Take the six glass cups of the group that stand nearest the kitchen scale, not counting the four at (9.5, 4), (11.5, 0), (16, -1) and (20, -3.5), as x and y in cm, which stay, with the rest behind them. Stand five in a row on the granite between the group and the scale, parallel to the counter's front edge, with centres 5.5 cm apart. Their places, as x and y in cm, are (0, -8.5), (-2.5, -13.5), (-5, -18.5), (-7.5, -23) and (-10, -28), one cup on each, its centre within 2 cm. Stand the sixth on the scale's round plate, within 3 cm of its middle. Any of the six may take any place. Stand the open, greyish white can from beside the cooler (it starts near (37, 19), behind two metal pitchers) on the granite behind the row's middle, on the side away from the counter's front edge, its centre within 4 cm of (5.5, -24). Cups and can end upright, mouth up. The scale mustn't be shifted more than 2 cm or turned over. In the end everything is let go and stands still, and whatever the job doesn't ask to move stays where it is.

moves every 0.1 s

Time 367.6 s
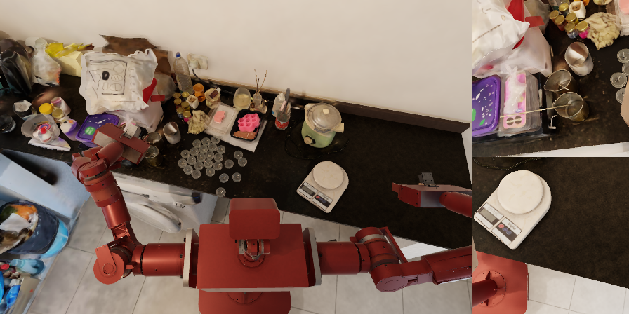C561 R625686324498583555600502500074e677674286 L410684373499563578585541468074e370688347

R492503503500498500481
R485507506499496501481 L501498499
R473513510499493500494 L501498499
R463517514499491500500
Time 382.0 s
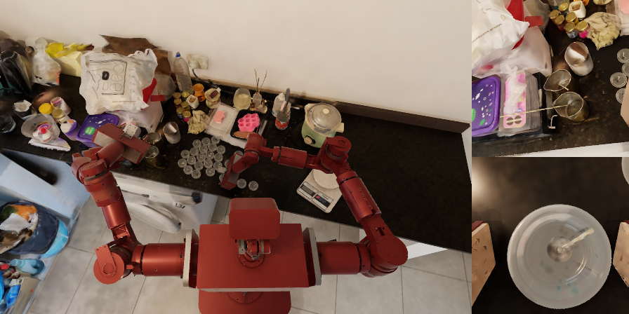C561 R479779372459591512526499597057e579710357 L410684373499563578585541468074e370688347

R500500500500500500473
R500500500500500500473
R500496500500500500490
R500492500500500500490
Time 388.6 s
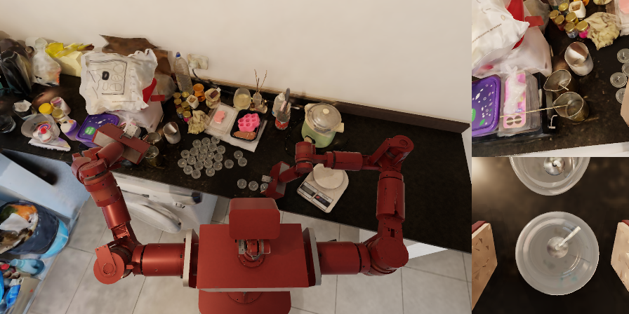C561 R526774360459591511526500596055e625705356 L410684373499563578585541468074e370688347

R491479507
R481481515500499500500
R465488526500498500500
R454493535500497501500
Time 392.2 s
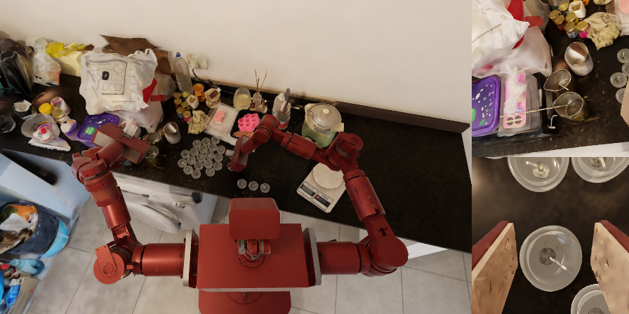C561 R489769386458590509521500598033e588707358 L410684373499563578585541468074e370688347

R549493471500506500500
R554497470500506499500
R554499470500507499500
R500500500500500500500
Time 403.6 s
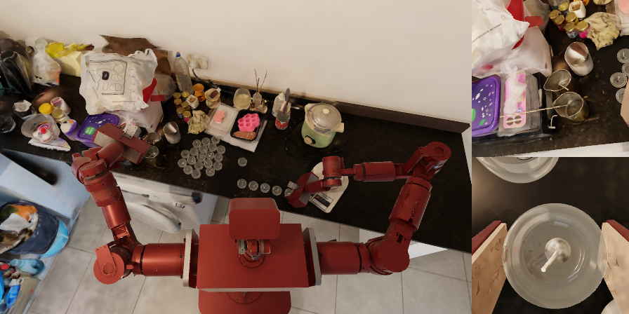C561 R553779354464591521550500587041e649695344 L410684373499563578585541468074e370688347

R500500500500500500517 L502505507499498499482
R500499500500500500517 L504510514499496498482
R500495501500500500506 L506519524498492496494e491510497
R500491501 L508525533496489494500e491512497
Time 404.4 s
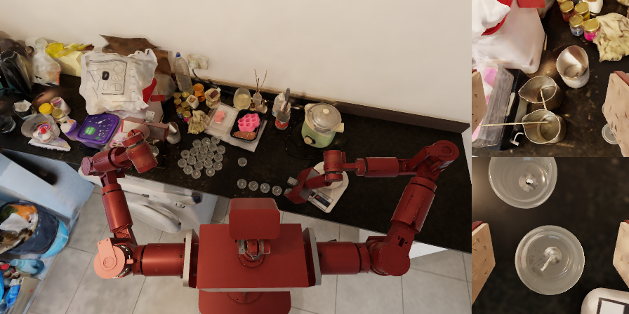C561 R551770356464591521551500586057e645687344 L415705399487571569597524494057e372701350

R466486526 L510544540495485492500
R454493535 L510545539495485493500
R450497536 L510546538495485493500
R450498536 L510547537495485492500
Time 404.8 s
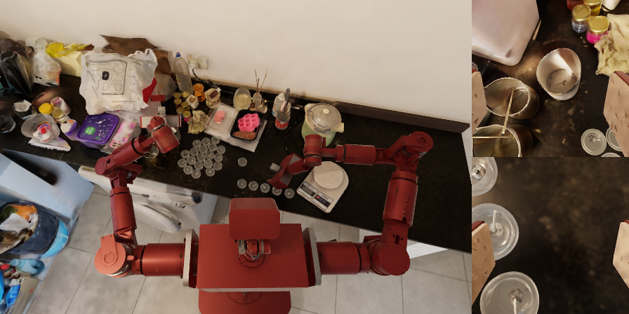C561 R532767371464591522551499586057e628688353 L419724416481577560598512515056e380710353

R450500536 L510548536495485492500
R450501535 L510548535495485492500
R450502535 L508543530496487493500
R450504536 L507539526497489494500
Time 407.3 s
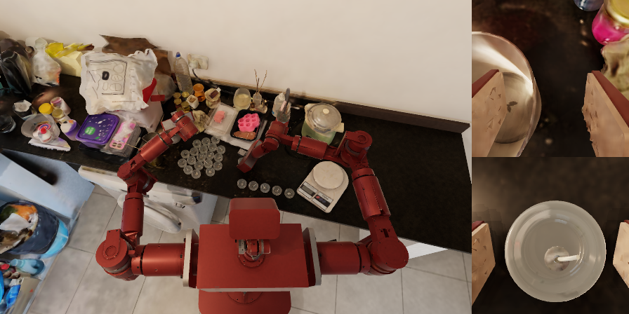C561 R501779393463591521550500586057e596703360 L423763436478585547591500542036e392726354

L500509500
L500508500
L500508500
L500505500
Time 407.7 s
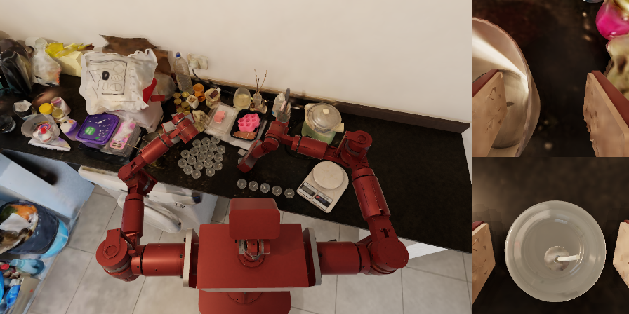C561 R501779393463591521550500586057e596703360 L423766436478585547591500542036e392728354

hold
hold
hold
R500500500500500500473 L500500500500500500464
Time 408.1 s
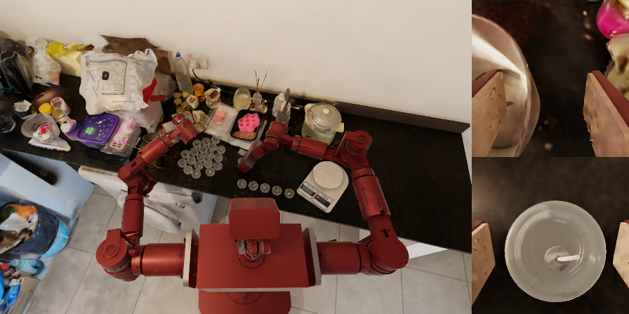C561 R501779393463591521550500586049e596703360 L423766436478585547591500542023e392728354

R500500500500500500473 L500500500500500500464
R500496500500500500490 L500500500500500500489
R500492500500500500490 L500500500500500500494
R500485500500500500490 L500496500500500500494
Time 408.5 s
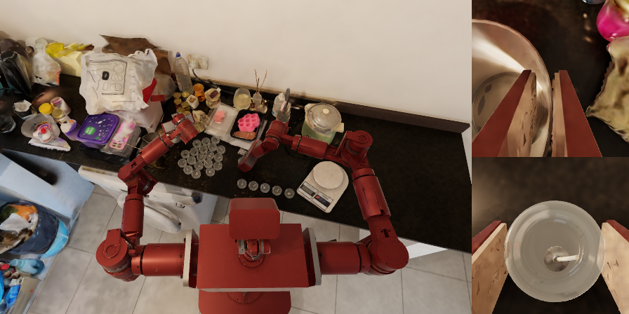C561 R501777393464591521550500586041e596702359 L423766437478585548591500542006e392727354

R500480500 L500492500500500500494
R509469498 L500484500
R518461496 L500476500
R532470494 L508473496500504500494
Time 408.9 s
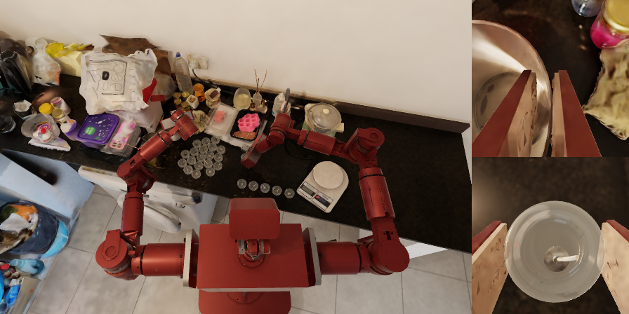C561 R506764392464591521550500587041e603695358 L423759436478585548591500541006e392724355

R543483491 L516474492500507500494
R555491490 L531482486501512500494
R562496488 L541489481501517500494
R564497488 L550495476500522500494
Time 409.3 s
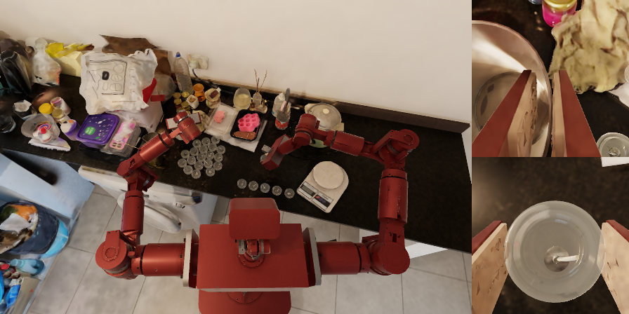C561 R529761387464591521550500587041e625690354 L437752430489585552598500521006e394722355

R564498487 L557498473500524500494
R564499487 L559499471500524500494
R564499487 L559499471500525500494
R564499487 L559500471500525500494
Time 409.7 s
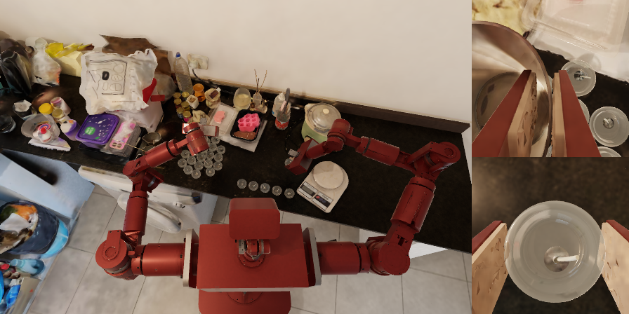C561 R553760382464591521550500587041e647690344 L459752420505585552599500489006e398723356

R564500487 L560500471500524500494
R563500486 L560500471500525500494
R563500486 L559500470500525500494
R557501488 L559500470500524500494
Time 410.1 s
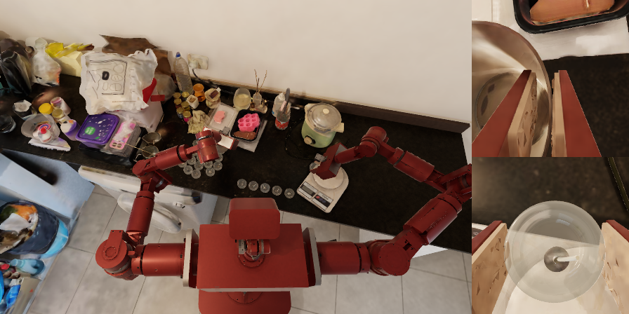C561 R583760376464591521550500587041e669692323 L488752406527585545586500449006e408723356

R550503489 L559500470500524500494
R536507492 L559499471500524500494
R525511495 L559499471500525500494
R512516497 L559500470500525500494
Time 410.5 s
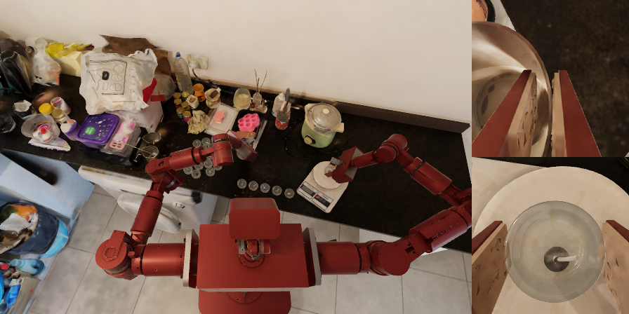C561 R597764373464591521550500586041e676695311 L514752393541585532561500421006e421721356

R504520499 L559501470499524500494
R500516500 L553503472499521500494e530484495
R500510500 L547505475500519499494e526483495
R500504500 L533514484500514499494
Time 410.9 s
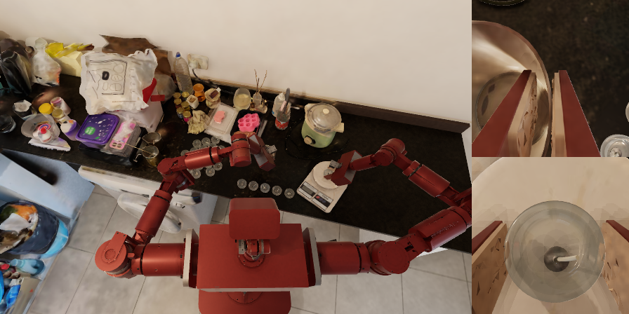C561 R597769373464591521551500586041e677697310 L535754383550585518534499406006e433717354

L523523489500509500494
L511526494500504500494
L503524497e497505500
L500518500e494498502
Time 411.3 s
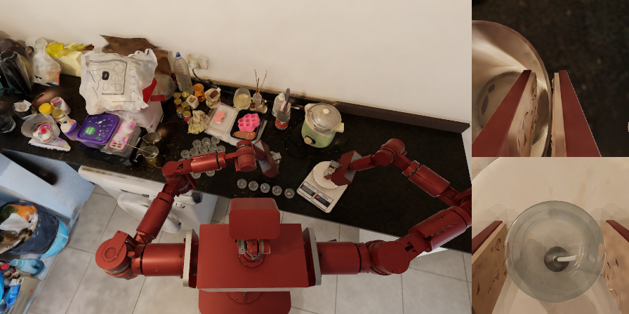C561 R597769373464591521551500586041e677697310 L539764380551585515529499404006e435720353

L500511501
L500505500
hold
hold
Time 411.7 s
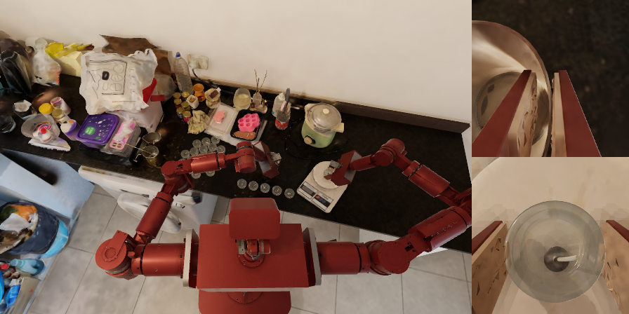C561 R597769373464591521551500586041e677697310 L540765381551584515529500404006e435720353

hold
R500499500500500500515 L500500500500500501524
R500499500500500500515 L500500500500500500524
R500495500500500500506 L499500500500500500509
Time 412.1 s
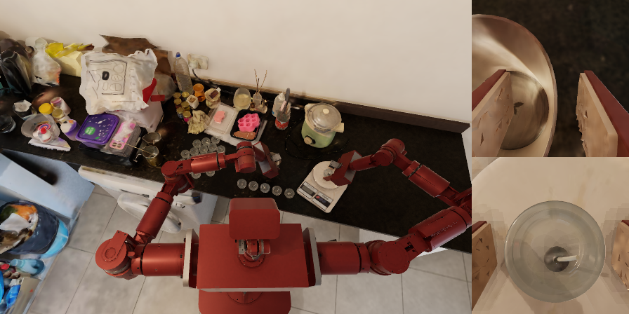C561 R597769373464591521551500586055e677696310 L539766381551585515529499404029e435719353

R500491500 L500500500e498490502
R500485500 L500494501e498484503
R500479500 L499487501
R502478499 L500480500
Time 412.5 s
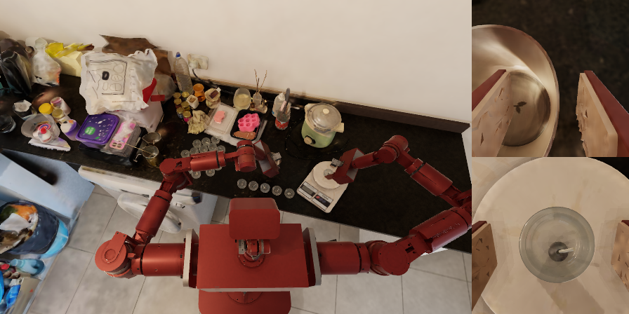C561 R597763373464591521550500587055e677695309 L539762381550585515529500404029e434715354

R504479498 L501474500
R514474492 L498475499
R523469486 L494479498e493477503
R530471483 L481477495e478476506
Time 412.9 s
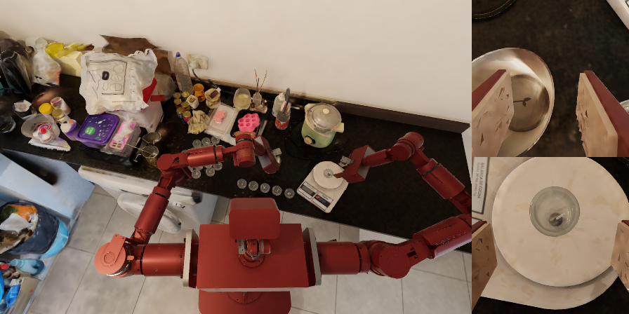C561 R605752369464591520550500587055e679693303 L537752380551585515529499404029e432708355

R533474481 L469472492
R526482485 L462475490
R518488490 L460479489
R509494495 L468486492
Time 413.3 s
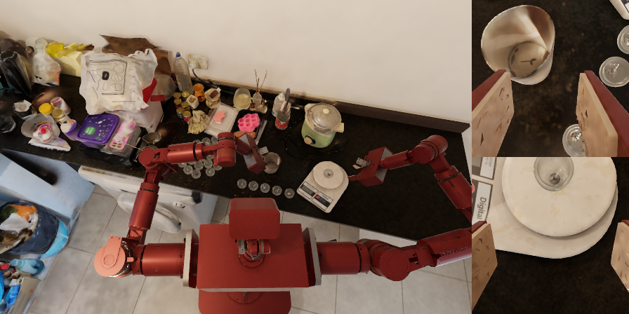C561 R614745363464591521550500586055e682694293 L522743376551585515529500404029e418703357

R502498499 L478491495
L489497497
L497500499
hold
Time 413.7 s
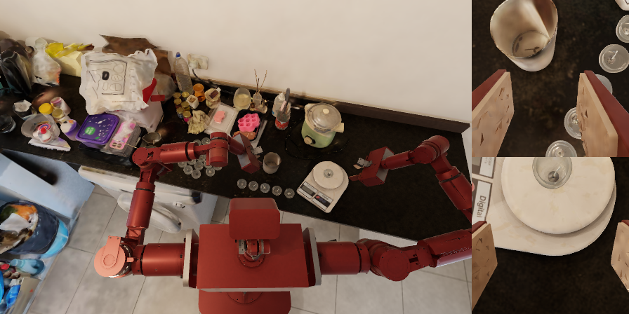C561 R615745363464591521551500586055e682695292 L518741375551585515529500404029e414702358

hold
hold
hold
hold
hold
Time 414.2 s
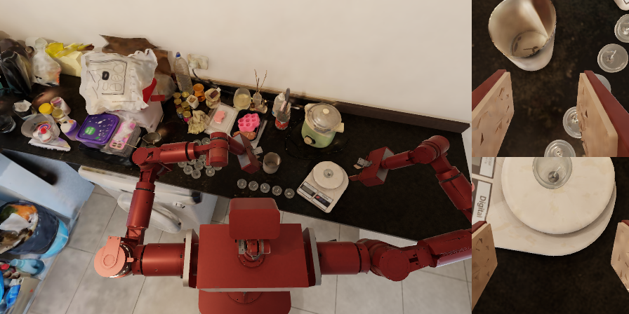C561 R615745363464591521551500586055e682695292 L518741375551585515529499404029e414702358

hold
hold
hold
hold
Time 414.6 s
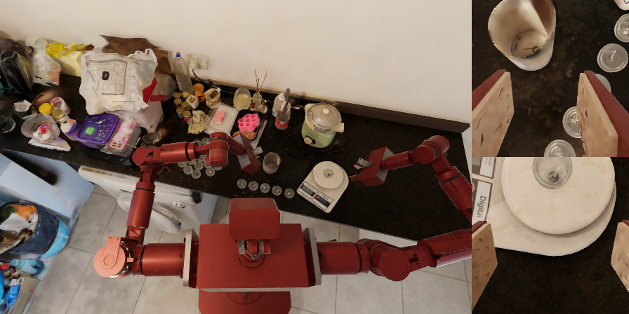C561 R615745363464591521551500586055e682695292 L518741375551585515529499404029e414702358

hold
hold
hold
hold
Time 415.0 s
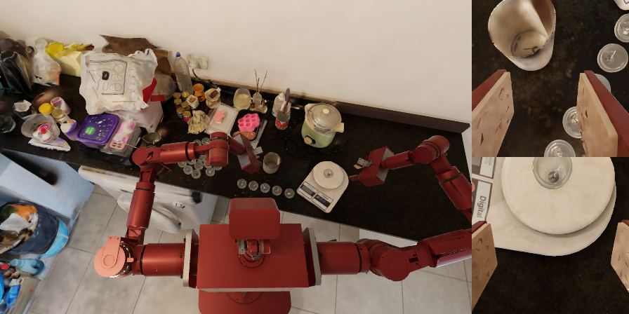C561 R615745363464591521551500586055e682695292 L518741375551585515529499404029e414702358

hold
hold
hold
hold
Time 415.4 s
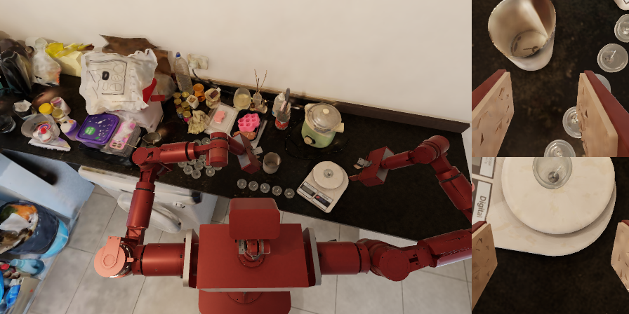C561 R615745363464591521551500586055e682695292 L518741375551585515529499404029e414702358

done
